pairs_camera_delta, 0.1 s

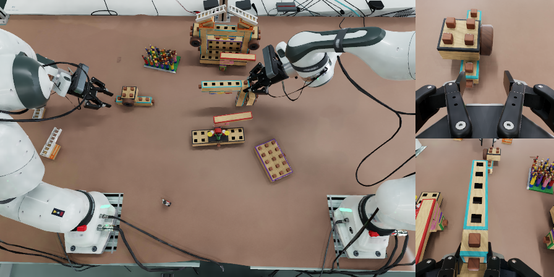R 156 -212 1021, -74 27 61, -7 -94 33, 32. L -432 -169 1098, 71 28 65, -2 93 -38, 56. Camera 1044, -1 -33 -95

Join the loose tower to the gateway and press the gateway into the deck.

R: position x=+10 y=+1 z=+3 rotation rx=-0.2 ry=+0.9 rz=-0.3 grip=-32 | L: position x=-1 y=-19 z=+12 rotation rx=+3.0 ry=-0.1 rz=-0.1
